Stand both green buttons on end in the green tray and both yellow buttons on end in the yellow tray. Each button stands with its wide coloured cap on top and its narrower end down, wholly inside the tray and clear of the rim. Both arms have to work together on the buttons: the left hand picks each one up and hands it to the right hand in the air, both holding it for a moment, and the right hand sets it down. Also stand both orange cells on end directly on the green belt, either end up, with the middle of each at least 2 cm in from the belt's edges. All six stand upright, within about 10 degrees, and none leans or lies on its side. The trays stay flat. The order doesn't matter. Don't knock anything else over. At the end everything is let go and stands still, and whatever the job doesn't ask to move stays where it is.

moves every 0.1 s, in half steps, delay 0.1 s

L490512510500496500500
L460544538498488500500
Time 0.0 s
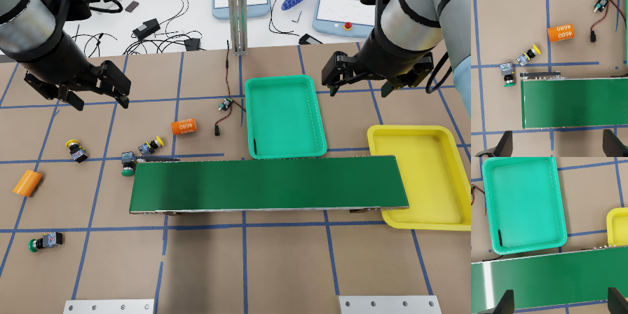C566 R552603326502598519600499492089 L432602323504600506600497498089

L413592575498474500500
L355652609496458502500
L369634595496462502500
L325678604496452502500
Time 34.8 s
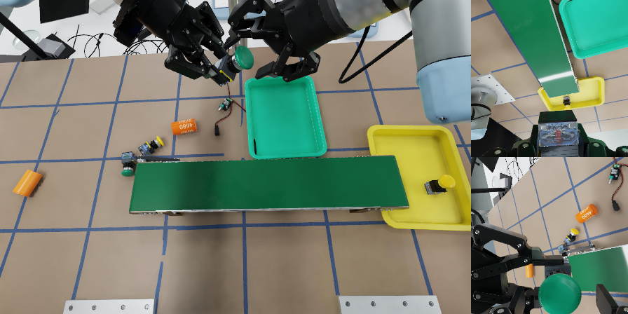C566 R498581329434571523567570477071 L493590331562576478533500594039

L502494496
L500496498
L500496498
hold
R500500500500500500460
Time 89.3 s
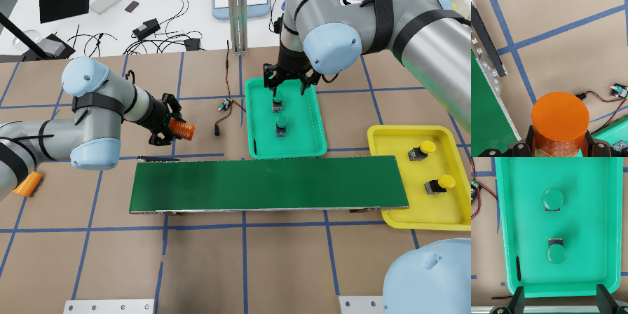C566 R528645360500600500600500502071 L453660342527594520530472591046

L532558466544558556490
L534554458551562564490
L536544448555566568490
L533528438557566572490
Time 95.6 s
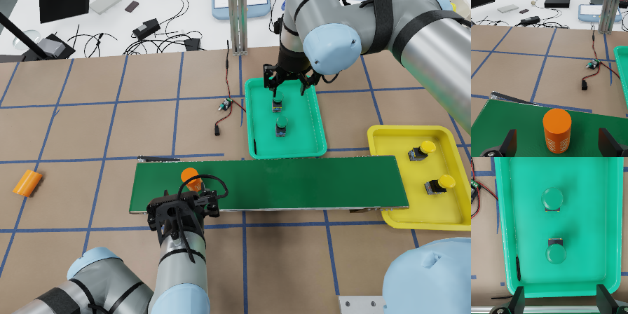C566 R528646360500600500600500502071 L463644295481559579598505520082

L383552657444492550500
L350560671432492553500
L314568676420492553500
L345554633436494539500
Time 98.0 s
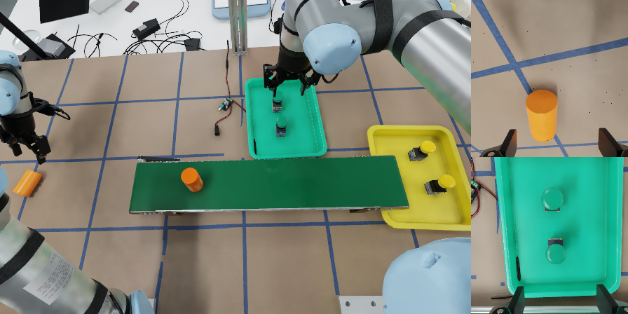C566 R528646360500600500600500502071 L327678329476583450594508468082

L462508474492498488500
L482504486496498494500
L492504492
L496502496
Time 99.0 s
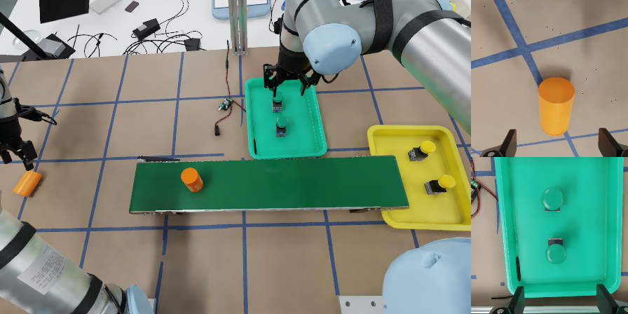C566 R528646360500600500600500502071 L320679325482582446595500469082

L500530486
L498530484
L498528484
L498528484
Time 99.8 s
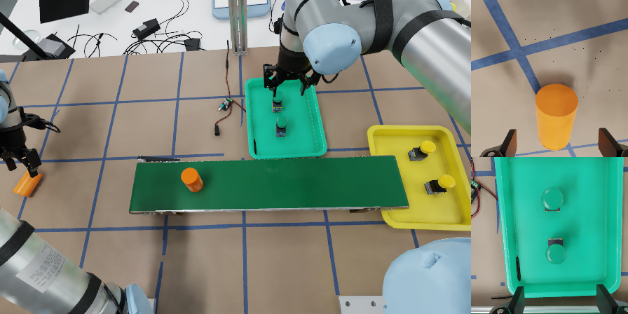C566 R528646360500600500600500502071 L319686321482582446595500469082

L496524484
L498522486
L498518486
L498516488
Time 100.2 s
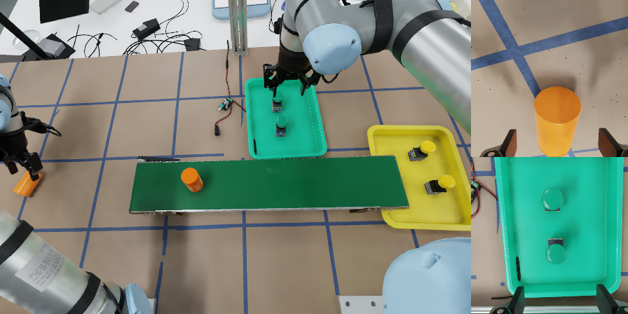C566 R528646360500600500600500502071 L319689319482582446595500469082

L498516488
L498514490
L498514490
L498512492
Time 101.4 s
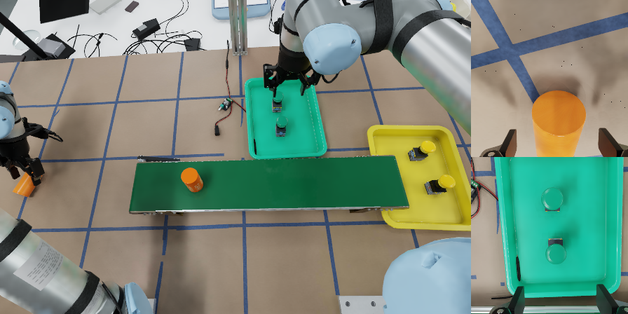C566 R528646360500600500600500502071 L318693317482582446595500469082

L500508494
L500508494
L500508494
L500508494
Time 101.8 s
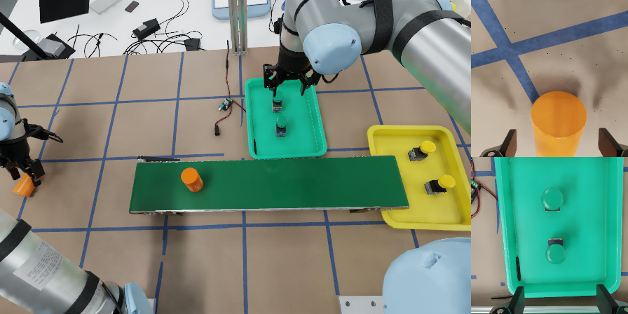C566 R528646360500600500600500502071 L318693316482582446595500469082

L500506496
L500504498
hold
hold
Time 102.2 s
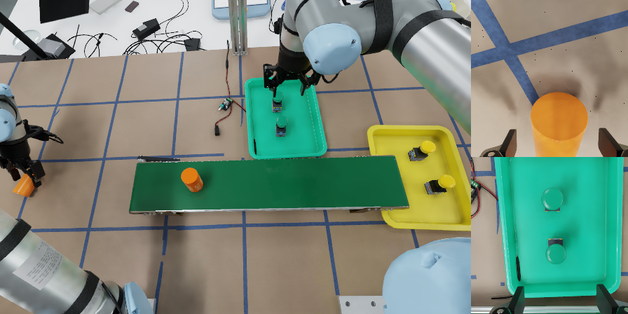C566 R528646360500600500600500502071 L318694316482582446595500469082

hold
L500500498500500500460
L500500498500500500460
L500500498500500500460
hold
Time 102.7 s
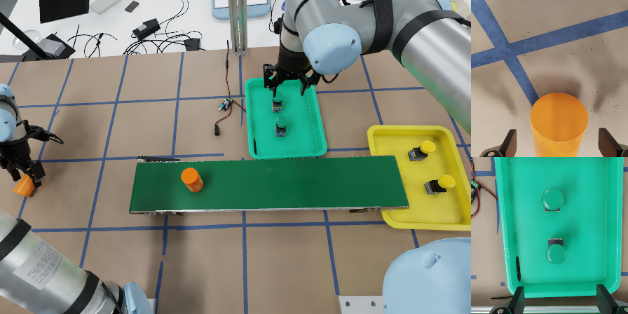C566 R528646360500600500600500502071 L318695315482582445595500469077

L500498500500500500460
L500498500500500500460
L506468500500500500460
L510438500500500500460
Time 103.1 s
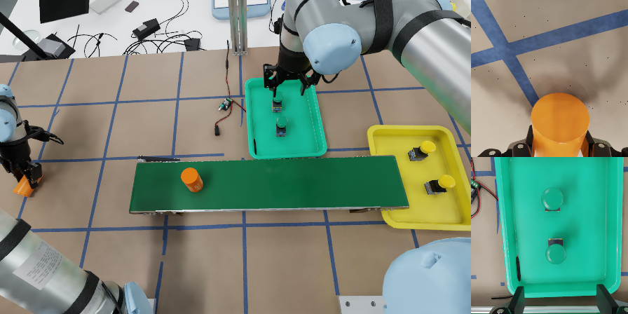C566 R528646360500600500600500502071 L318695315482582445595500469046

L526410500502504494460
L538390502504506486490
L560382501506514474490
L578378499508520464490
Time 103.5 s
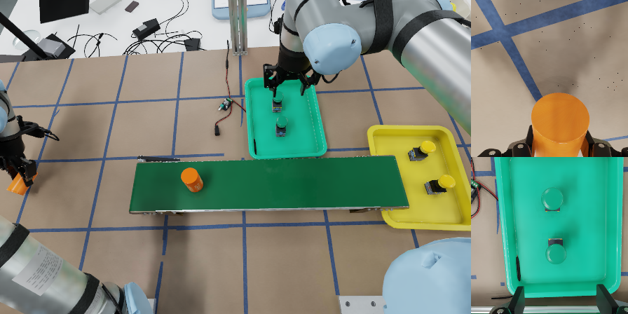C566 R528646360500600500600500502071 L320686315484582446595498468046

L602376497510524454490
L620374497512526450490
L626384495512528448490
L626392495514528446490
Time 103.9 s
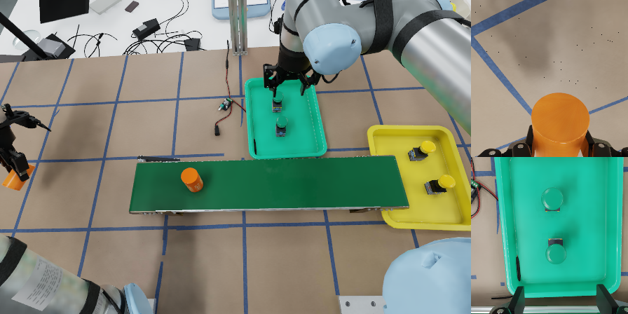C566 R528646360500600500600500502071 L331671314494586450590483460046

L608412497512524452490
L590428497510522458490
L562450499508514472490
L540468500504510482490
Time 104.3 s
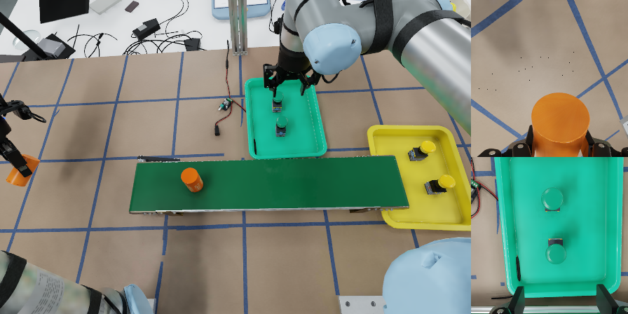C566 R528646360500600500600500502071 L345660314507588453580467450046

L522480502504506490490
L512490502
L506494502
L502496502
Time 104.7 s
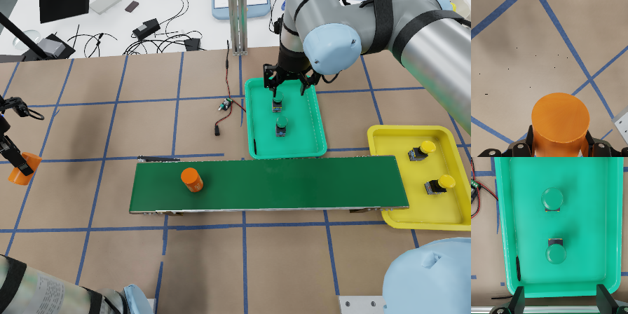C566 R528646360500600500600500502071 L348658313511588454576463447046

L502498502
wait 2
L506502500500500498490
L526508500502504490490
L554516500508512478490
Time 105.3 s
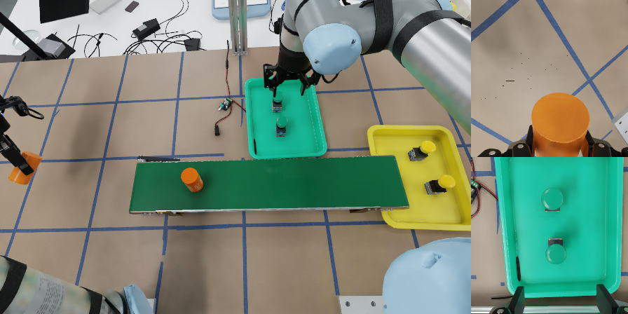C566 R528646360500600500600500502071 L349657314511589455576463446046

L592526497514520464490
L630536495520526450490
L664540493527534438490
L694542490535538428490
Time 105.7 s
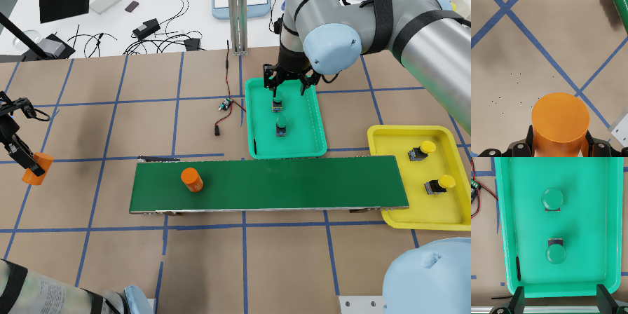C566 R528646360500600500600500502071 L358660314520589458566456439046

L716538488545542422490
L730532488553544418490
L738524488559544417490
L736514486565542417490
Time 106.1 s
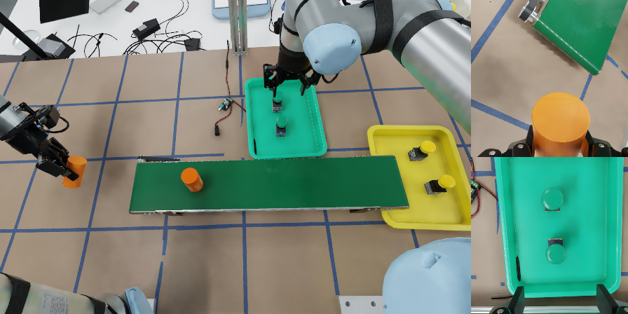C566 R528646360500600500600500502071 L383664312542585468539451422046

L730506486569540421490
L716496486571534427490
L698490486569530433490
L674486486565524441490
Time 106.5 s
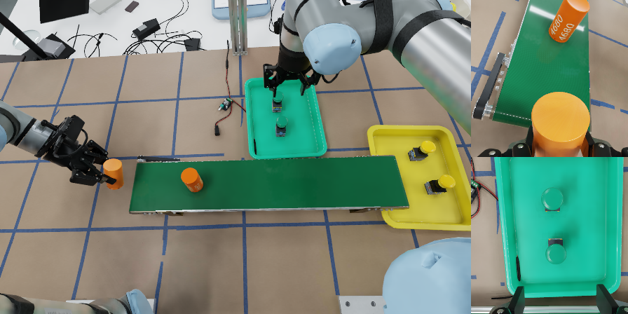C566 R528646360500600500600500502071 L408665311562576480513465407046

L646484487560518451490
L616486489550514462490
L582488491536508472490
L552492494524506482490
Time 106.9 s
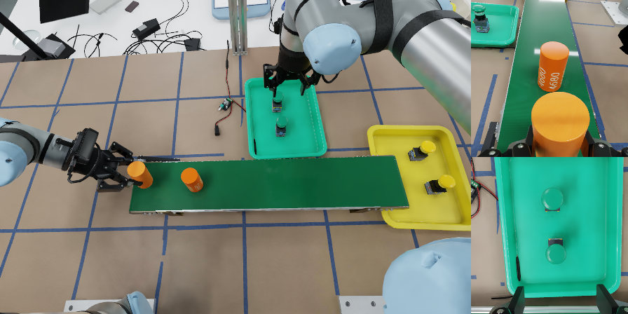C566 R528646360500600500600500502071 L428663310577563492498490401046

L530496496514502490490
L514498496506502496490
L508500498
L504502498
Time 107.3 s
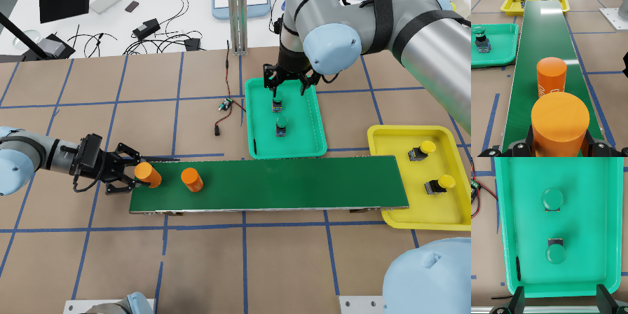C566 R528646360500600500600500502071 L435662309582558496495500400046

hold
L500514498
L500526498
L500536500
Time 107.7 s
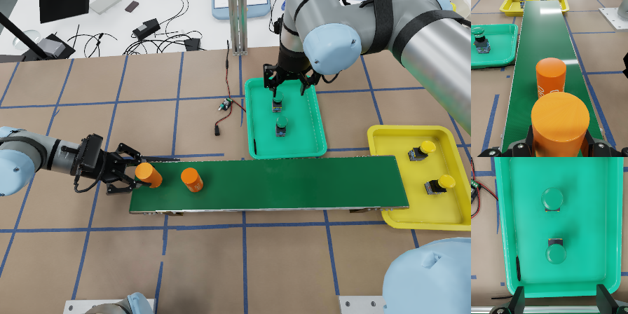C566 R528646360500600500600500502071 L435662309582558496495500400046

L500544500
L498548500
L498546500
L498542500
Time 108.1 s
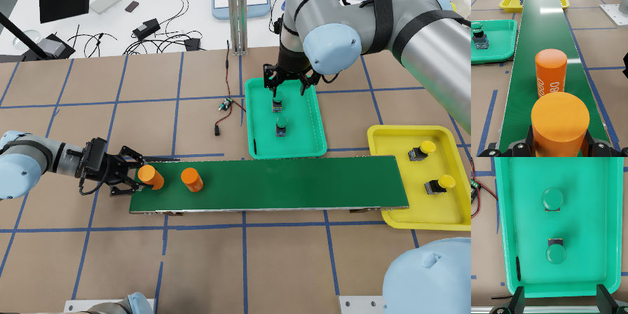C566 R528646360500600500600500502071 L435667309582558496495500400046

L498536500
L498526500
L500518500
L500510498500498500536
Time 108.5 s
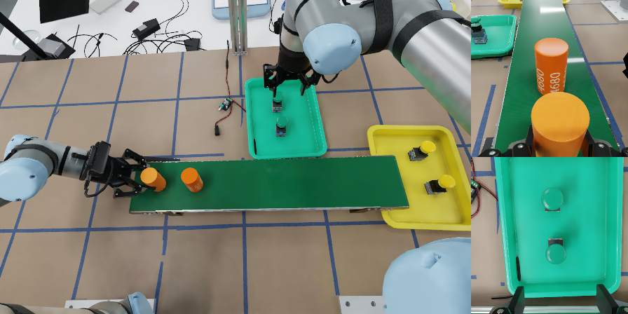C566 R528646360500600500600500502071 L435671309582558496495500400046

L500506498500498500536
L500502500500498500536
L498500500500500500536
L478484502500500500534
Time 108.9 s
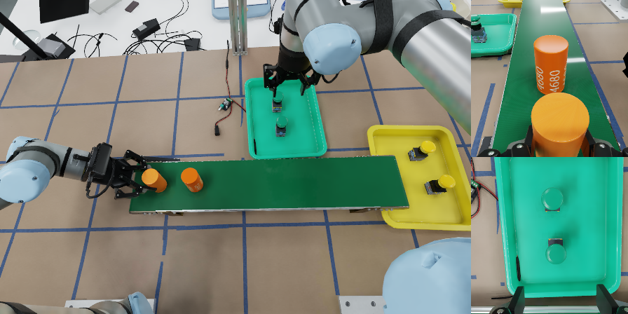C566 R528646360500600500600500502071 L435672309582558496495500400055

L460466502500500500519
L430438505
L406414505
L402386505
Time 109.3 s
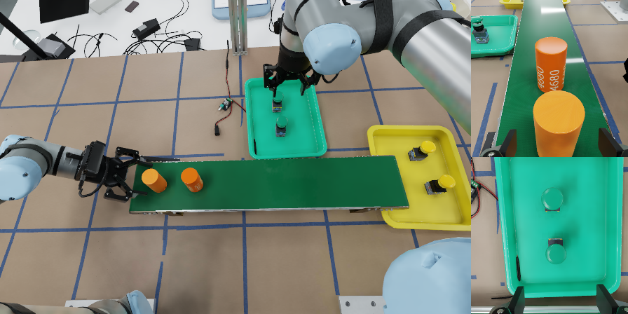C566 R528646360500600500600500502071 L431669309582557496495500400082

L404362505
L424358503
L442358503
L464394500
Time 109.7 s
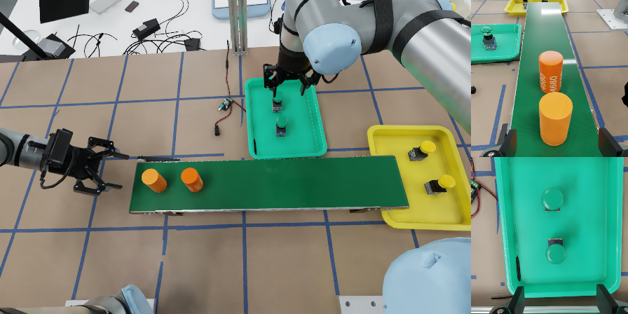C566 R528646360500600500600500502071 L420654310582557496495500400082

L478428500
L488460500
L494480500
L496490500
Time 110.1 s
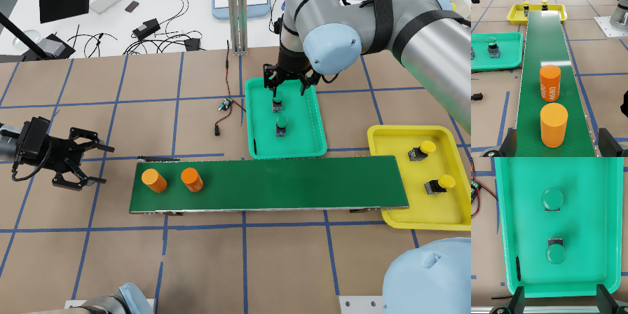C566 R528646360500600500600500502071 L417645310582557496495500400082

L498494500
hold
hold
hold
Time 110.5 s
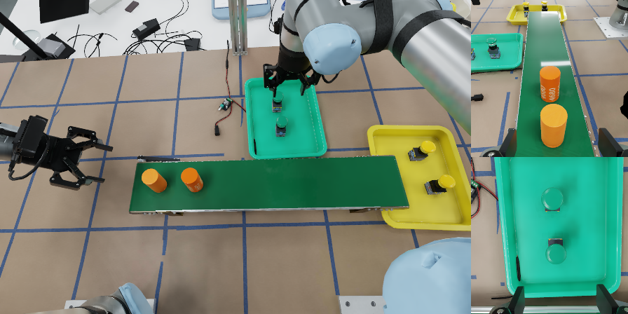C566 R528646360500600500600500502071 L416643310582557496495500400082

hold
hold
hold
hold
